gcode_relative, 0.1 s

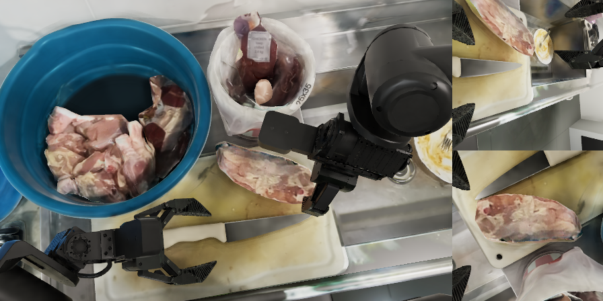R 329 -143 135, 14 4 -99, 88 -46 10, 95. L 248 48 112, -1 -81 -58, -100 5 -6, 78. Camera 167 42 854, 30 -5 -95, -17 -99 0

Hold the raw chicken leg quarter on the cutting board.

T1 G91 G1 X2.9 Y0.2 Z-12.5 A0.1 B-0.3 C-0.2 S94.3
T2 G91 G1 X-0.3 Y7.8 Z-8.5 A-2.5 B1.1 C0.6 S77.8
